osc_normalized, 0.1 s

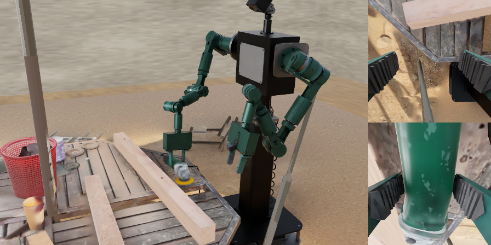R 430 -29 66, 9 17 -98, -98 -15 -12, 62. L 351 466 271, 23 2 -97, -2 -100 -2, 80. Camera 984 1618 929, -32 -88 -34, -94 34 0

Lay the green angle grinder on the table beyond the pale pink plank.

[0.013, -0.007, 0.034, 0.003, 0.000, -0.007, 0.47, 0.000, 0.000, 0.000, 0.000, 0.000, 0.000, -1.00]
